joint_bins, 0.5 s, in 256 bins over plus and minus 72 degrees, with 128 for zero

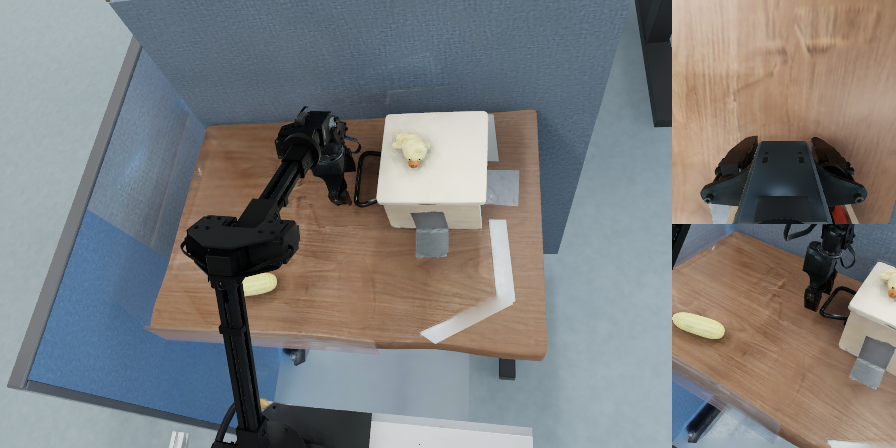R joints 0 39 -15 2 65 -96, 418 -8 40, -2 2 -100, 100 7 -2, 56. Camera 12 -249 767, 40 29 -87, 17 -96 -24

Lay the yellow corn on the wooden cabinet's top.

155 90 186 126 108 144 255
